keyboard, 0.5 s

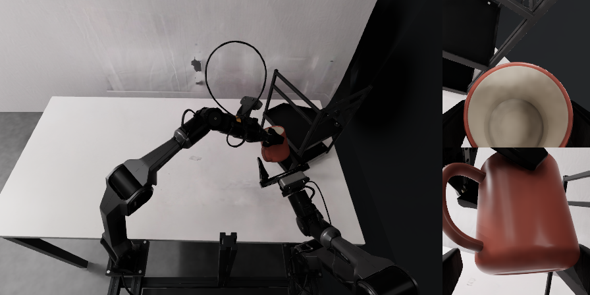R 185 680 438, -37 -22 90, 93 -14 34, 99. L 164 618 470, 85 50 15, 45 -55 -70, 81. Camera 951, 1 82 57, 100 -2 0

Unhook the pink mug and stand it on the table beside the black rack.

R> d32 f40 s6 k13 e6 l4 L> a5 r4 w2 i5 e3 j3 x41
